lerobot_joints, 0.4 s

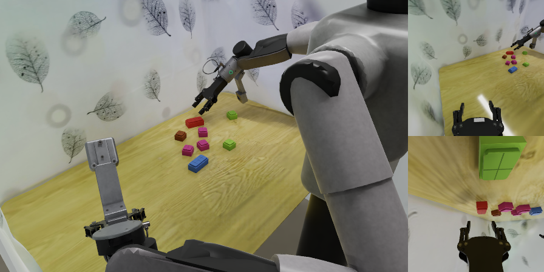R joints 70 32 -93 -46 -126 -9 -49, 593 -117 68, 26 68 -68, -92 39 5, 58. L joints 44 16 -59 -119 -12 26 -70, 258 432 150, 76 -30 -58, -37 -93 0, 70. Camera -182 620 632, 60 -59 -54, -70 -71 0
{"right_j1.pos": 70.2, "right_j2.pos": 32.2, "right_j3.pos": -93.1, "right_j4.pos": -45.8, "right_j5.pos": -125.6, "right_j6.pos": -9.5, "right_j7.pos": -49.4, "right_grip.pos": 83, "left_j1.pos": 43.7, "left_j2.pos": 16.1, "left_j3.pos": -59.1, "left_j4.pos": -118.9, "left_j5.pos": -12.3, "left_j6.pos": 25.9, "left_j7.pos": -70.1, "left_grip.pos": 100}

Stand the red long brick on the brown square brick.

{"right_j1.pos": 69.6, "right_j2.pos": 31.4, "right_j3.pos": -94.3, "right_j4.pos": -44.4, "right_j5.pos": -127.4, "right_j6.pos": -6.5, "right_j7.pos": -49.5, "right_grip.pos": 81, "left_j1.pos": 43.7, "left_j2.pos": 16.1, "left_j3.pos": -59.1, "left_j4.pos": -118.9, "left_j5.pos": -12.3, "left_j6.pos": 25.9, "left_j7.pos": -70.1, "left_grip.pos": 100}
